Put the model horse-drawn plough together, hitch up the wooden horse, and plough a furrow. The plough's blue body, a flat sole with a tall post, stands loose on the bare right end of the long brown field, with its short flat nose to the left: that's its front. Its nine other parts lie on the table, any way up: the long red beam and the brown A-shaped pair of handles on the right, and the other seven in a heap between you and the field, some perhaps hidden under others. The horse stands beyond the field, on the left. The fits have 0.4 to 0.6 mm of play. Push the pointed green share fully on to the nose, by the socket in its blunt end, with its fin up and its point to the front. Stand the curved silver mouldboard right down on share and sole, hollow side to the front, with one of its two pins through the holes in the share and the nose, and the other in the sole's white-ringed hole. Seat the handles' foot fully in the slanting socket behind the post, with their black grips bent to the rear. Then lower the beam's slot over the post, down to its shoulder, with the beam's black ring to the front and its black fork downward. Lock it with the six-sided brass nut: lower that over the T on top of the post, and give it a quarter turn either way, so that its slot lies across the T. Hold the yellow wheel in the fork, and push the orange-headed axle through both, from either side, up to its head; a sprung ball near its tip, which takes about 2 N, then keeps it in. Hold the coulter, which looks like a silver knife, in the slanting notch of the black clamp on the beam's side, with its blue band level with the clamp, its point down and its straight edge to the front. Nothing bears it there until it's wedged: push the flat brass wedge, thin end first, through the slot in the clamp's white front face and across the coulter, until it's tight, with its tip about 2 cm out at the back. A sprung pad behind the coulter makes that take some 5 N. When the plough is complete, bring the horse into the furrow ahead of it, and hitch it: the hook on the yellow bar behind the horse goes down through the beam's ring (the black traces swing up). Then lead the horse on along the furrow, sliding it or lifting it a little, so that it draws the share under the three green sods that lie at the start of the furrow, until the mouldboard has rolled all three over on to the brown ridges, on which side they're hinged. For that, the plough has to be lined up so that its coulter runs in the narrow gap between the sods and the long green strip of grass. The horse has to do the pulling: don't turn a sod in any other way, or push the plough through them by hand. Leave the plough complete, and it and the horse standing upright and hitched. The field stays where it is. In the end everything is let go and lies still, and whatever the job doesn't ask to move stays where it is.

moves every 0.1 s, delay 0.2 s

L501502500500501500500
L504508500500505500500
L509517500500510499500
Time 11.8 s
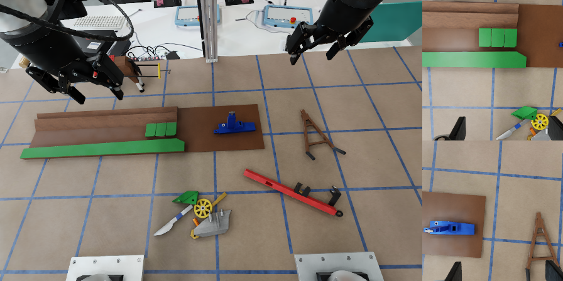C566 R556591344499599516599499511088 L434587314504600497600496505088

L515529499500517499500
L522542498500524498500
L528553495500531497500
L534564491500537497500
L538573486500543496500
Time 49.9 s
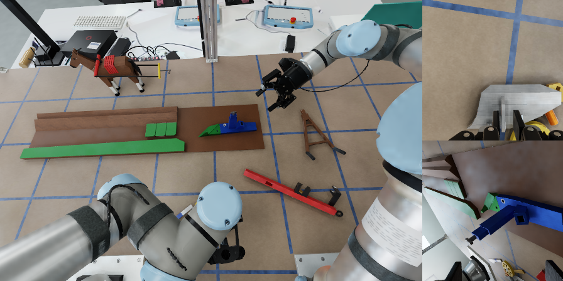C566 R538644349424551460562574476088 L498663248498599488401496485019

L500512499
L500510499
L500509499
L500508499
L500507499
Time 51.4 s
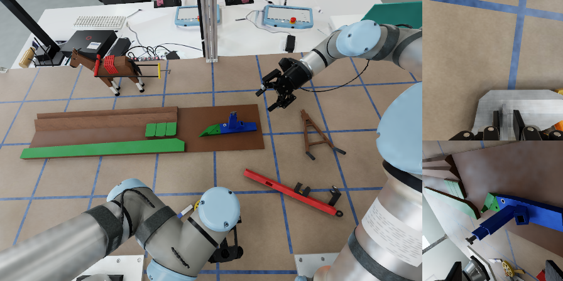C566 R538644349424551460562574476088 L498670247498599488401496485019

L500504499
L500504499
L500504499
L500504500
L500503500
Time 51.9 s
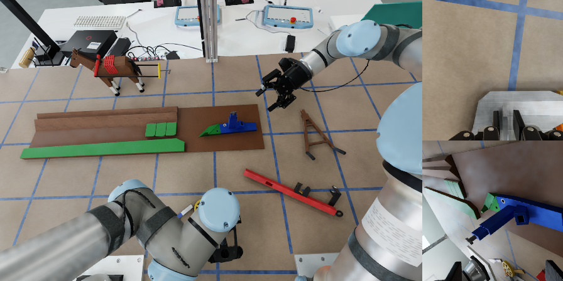C566 R538644349424551460562574476088 L498671247498599488401496485019

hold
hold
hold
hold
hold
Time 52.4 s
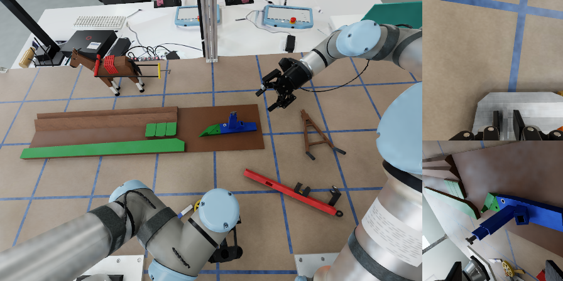C566 R538644349424551460562574476088 L498672247498599488401496485019

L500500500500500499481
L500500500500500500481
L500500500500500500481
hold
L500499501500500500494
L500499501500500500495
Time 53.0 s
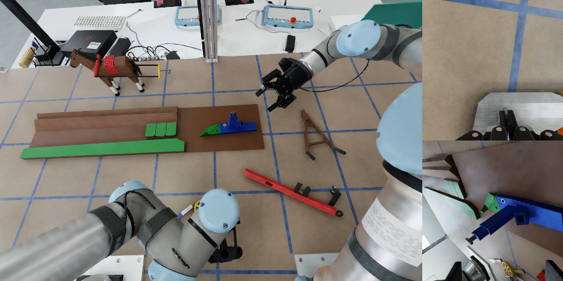C566 R538644349424551460562574476088 L498673247498599488401496485006

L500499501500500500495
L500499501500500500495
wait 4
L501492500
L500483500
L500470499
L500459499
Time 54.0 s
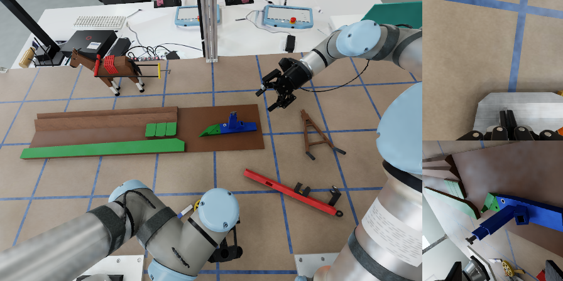C566 R538644349424551460562574476088 L498672247498599488401496485005

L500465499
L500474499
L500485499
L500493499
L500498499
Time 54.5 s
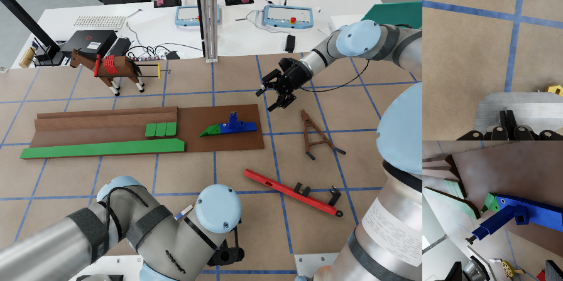C566 R538644349424551460562574476088 L497662248498599488401496484005

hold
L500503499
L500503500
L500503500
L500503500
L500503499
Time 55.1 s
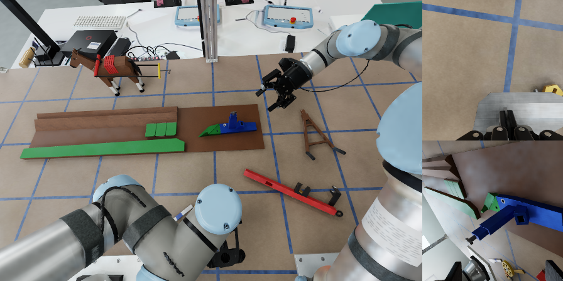C566 R538644349424551460562574476088 L498660247498599488401496485005

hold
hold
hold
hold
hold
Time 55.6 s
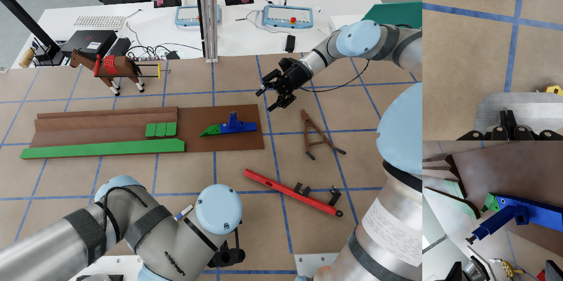C566 R538644349424551460562574476088 L498661247498599488401496485005

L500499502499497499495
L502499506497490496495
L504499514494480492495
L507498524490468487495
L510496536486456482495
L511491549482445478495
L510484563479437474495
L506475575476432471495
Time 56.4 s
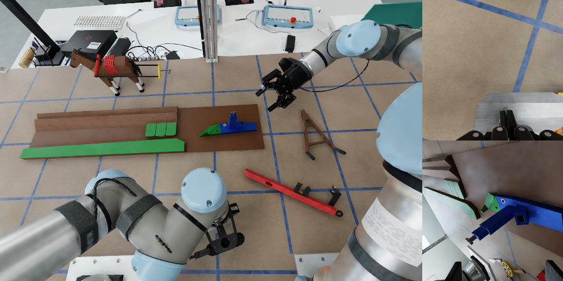C566 R538644349424551460562574476088 L499661252511598481408503461005

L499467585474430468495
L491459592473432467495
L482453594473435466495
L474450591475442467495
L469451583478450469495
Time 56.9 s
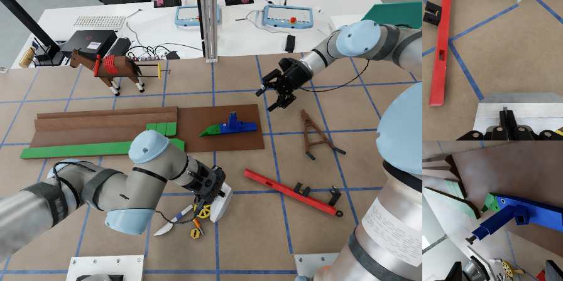C566 R538644349424551460562574476088 L501655271549585480450509414005

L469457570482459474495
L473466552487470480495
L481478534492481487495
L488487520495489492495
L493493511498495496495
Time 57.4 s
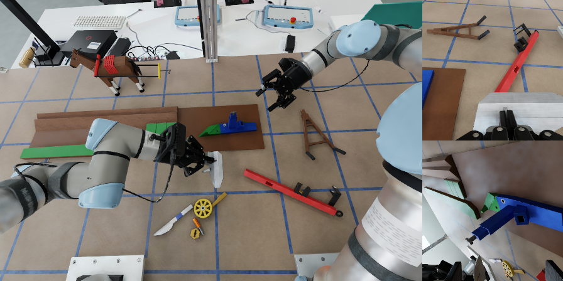C566 R538644349424551460562574476088 L494642295579562498503493400005

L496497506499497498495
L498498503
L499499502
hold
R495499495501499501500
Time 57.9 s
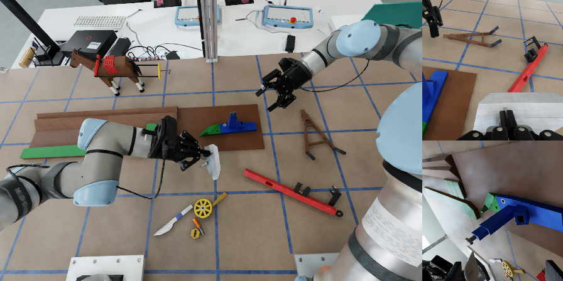C566 R538644349424551460562574476088 L491638300583556504512489401005

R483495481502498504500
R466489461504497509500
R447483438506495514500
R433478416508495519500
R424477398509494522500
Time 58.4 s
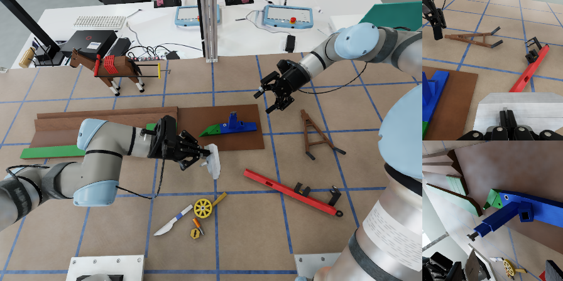C566 R535644347423550459561576477088 L491638300583556504512489401005

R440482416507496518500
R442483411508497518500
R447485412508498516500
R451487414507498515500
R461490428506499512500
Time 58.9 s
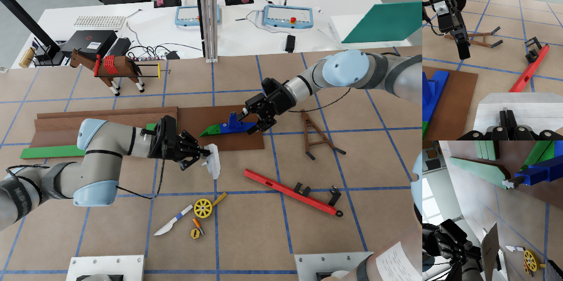C566 R515638320417536459545588487088 L491638300583556504512489401005

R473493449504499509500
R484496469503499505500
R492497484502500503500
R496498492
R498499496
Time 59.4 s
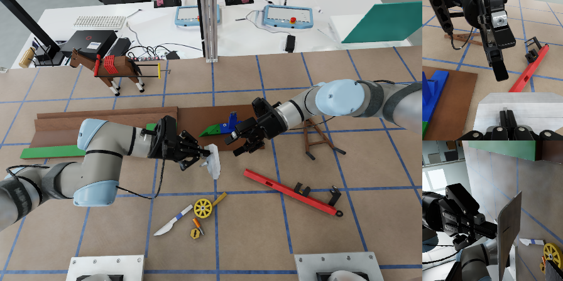C566 R504635301413529459535593492088 L491638300583556504512489401005

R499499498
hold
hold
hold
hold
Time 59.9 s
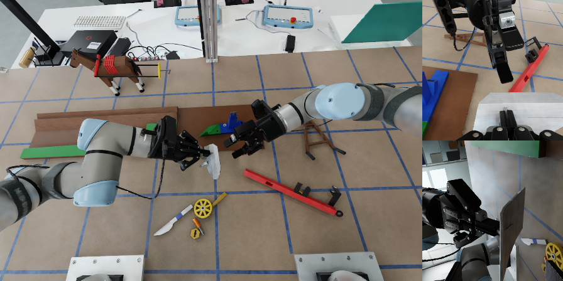C566 R504634299413528460534594493088 L491638300583556504512489401005

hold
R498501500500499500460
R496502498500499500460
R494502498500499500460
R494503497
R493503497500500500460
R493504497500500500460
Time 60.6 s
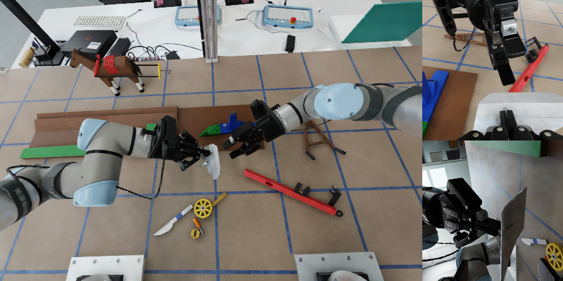C566 R503634299413528459534594494069 L491638300583556504512489401005

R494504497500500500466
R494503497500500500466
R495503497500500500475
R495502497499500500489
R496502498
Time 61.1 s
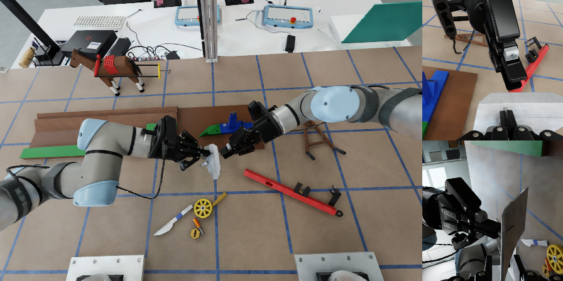C566 R501635298413529459534594494021 L491638300583556504512489401005

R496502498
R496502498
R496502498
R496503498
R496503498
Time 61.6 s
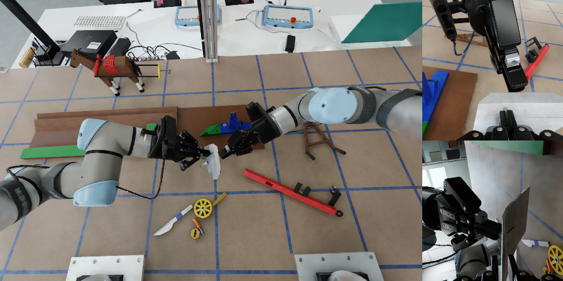C566 R500635297413528459534594494014 L491638300583556504512489401005

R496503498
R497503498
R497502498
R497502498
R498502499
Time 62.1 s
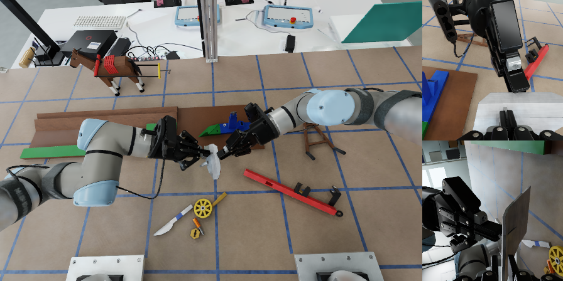C566 R498636297413528459534594494014 L491638300583556504512489401005

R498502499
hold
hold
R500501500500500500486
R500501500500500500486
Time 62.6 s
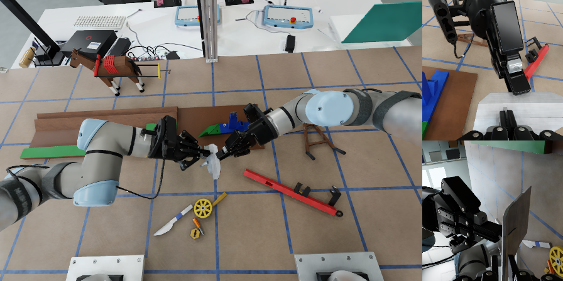C566 R498636296413528459534594493014 L491638300583556504512489401005

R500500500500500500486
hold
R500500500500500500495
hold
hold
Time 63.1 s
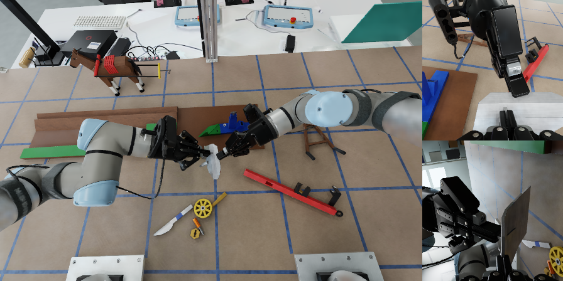C566 R498636296413528459534594493003 L491638300583556504512489401005

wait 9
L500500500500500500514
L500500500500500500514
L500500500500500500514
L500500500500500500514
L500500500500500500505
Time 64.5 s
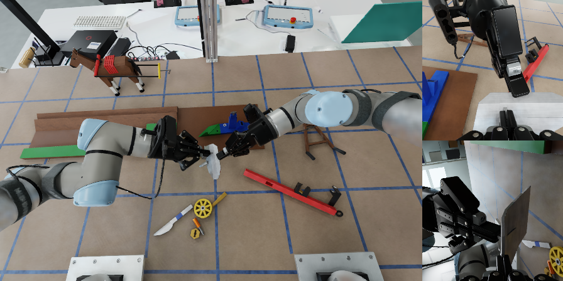C566 R498636296413528459534594493003 L491638300583556504512489401010

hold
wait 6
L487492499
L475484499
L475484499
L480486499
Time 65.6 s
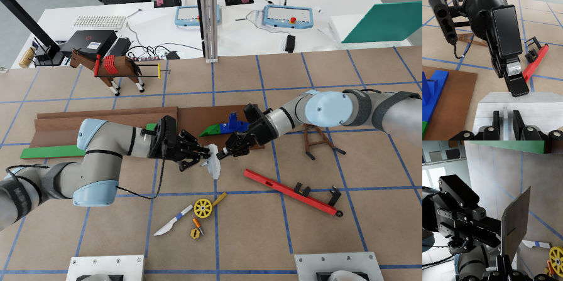C566 R498636296413528459534594493003 L490638300583556504512489401019

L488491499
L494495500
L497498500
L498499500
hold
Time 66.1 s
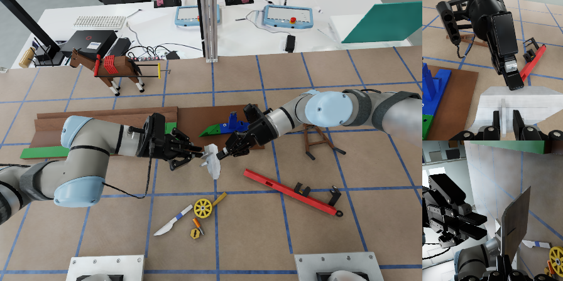C566 R498636296413528459534594493003 L485634300583556504512489401019

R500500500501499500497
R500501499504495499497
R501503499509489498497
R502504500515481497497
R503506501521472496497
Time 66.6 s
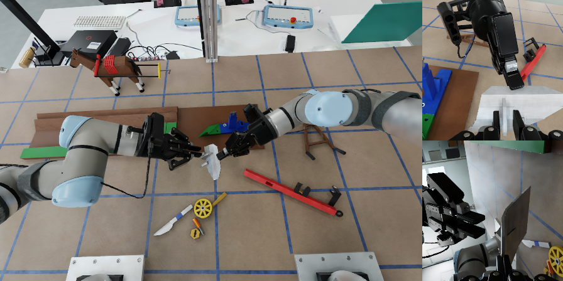C566 R498637296414529458534594495003 L485634300583556504512489401019

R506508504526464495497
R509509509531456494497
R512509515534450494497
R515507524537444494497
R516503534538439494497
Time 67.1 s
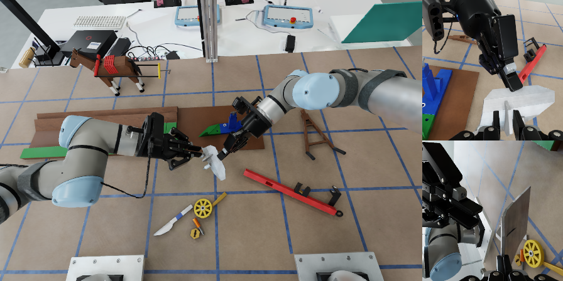C566 R499639297431544443535590526003 L485634300583556504512489401019

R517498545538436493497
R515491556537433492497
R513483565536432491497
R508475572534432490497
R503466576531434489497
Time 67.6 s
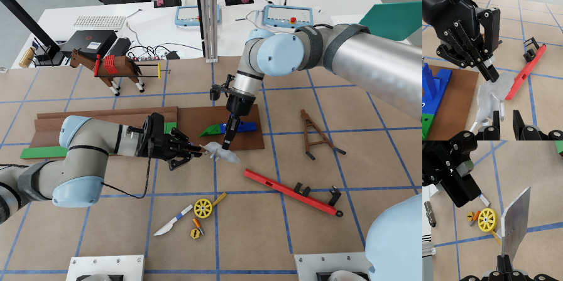C566 R504640307475572435508568573003 L485634300583556504512489401019

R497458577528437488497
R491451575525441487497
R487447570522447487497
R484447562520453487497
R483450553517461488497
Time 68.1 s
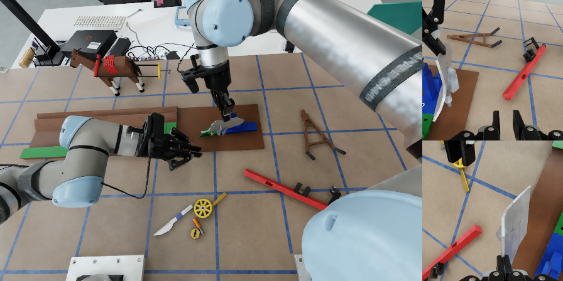C566 R505630329522590461459544580003 L485634300583556504512489401019

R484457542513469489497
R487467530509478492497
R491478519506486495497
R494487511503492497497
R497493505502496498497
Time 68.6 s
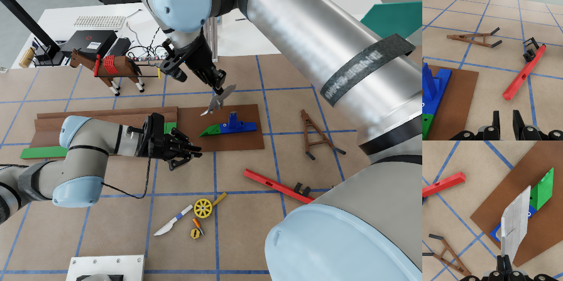C566 R501616344542590489435538566003 L485634300583556504512489401019

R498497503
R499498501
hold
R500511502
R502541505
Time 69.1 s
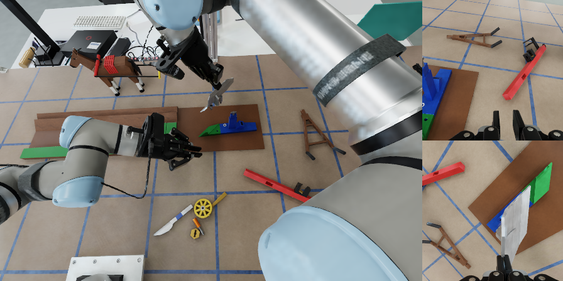C566 R499614346545589493433538563003 L485634300583556504512489401019

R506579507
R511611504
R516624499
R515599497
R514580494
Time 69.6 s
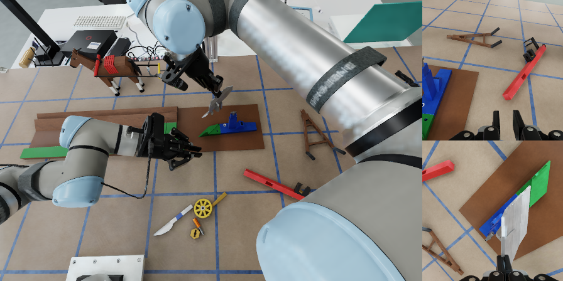C566 R500625347545589494433538563003 L485634300583556504512489401019

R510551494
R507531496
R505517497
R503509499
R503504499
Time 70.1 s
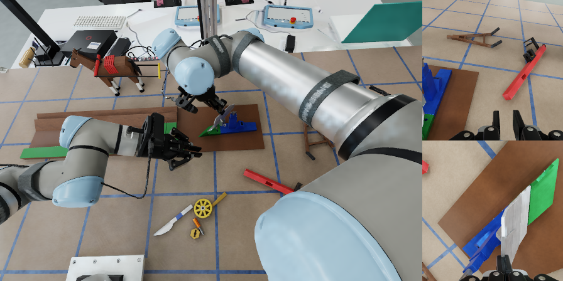C566 R503651346545589494433538563003 L485634300583556504512489401019

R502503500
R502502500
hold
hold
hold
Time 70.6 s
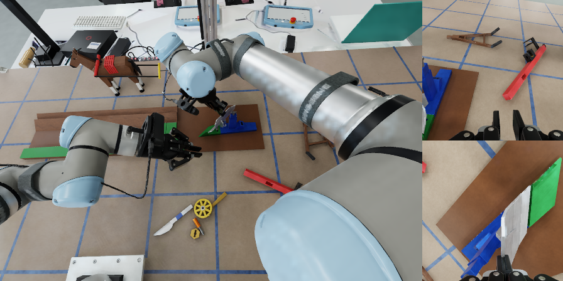C566 R504653346545589494433538563003 L485634300583556504512489401019

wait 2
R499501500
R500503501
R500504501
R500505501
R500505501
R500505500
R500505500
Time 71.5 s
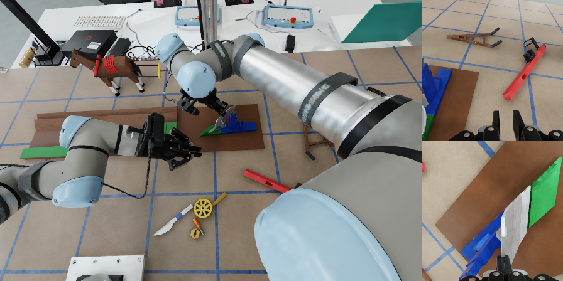C566 R504654346545589493433538563003 L485634300583556504512489401019

R500504500
R500504500
R500504500
R500505500
R500505500
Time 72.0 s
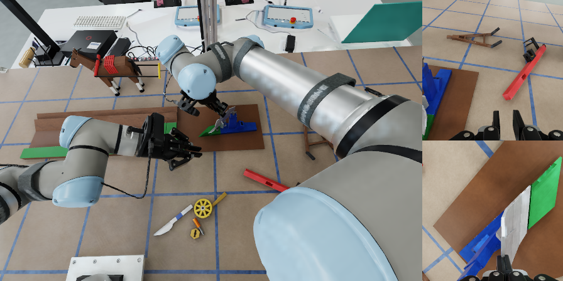C566 R504655346545589494433538563003 L485634300583556504512489401019

R500505500
R500505500
R500504500
R500504500
R500504500
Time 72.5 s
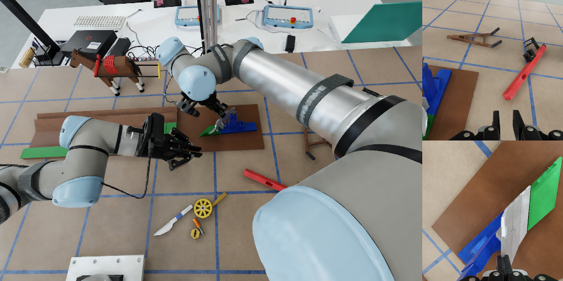C566 R504656346545589493433538563003 L485634300583556504512489401019

R500503500
R500504500
R500504500
R500503500
R500502500
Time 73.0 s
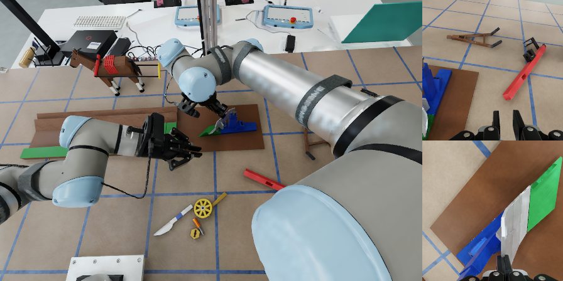C566 R504657346545589493433538563003 L485634300583556504512489401019

hold
hold
R500500500
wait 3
R500500500500500500514
R500500500500500500511
R500500500500500500511
R500500500500500500511
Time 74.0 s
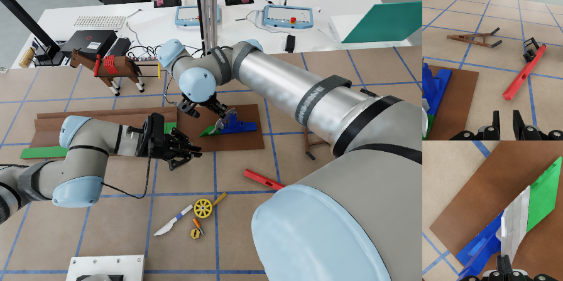C566 R504658346545589494433538563003 L485634300583556504512489401019

hold
hold
hold
hold
hold
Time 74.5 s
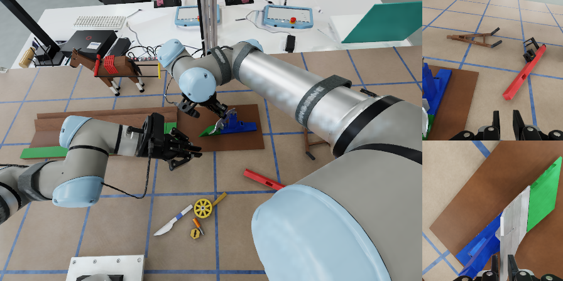C566 R504658346545589494433538563014 L485634300583556504512489401019

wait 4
R494484504
R489469508
R500458520
R512453529
R525452537
R535452543
R530464534
R521475524
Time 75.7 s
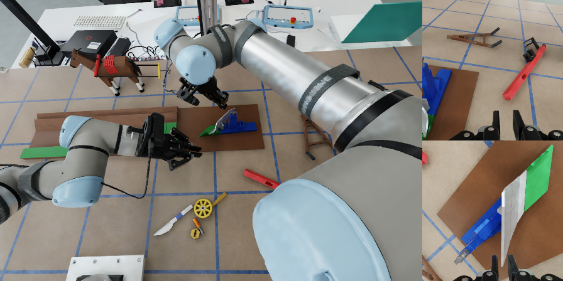C566 R505646352545589493433538563014 L485634300583556504512489401019

R513486513
R506493507
R503496503
R502498502
hold
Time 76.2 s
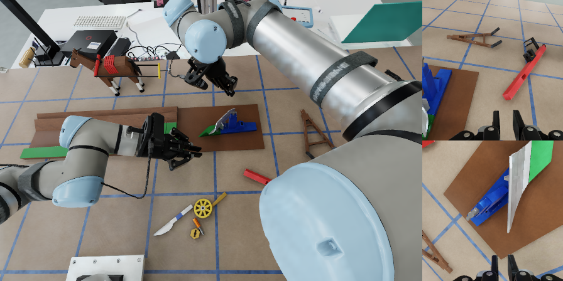C566 R512639359545589493433538563014 L485634300583556504512489401019

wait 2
R503501500500502501500
R512505503502506503500
R527509506504513506500
R545515508506522509500
R563518511509532513500
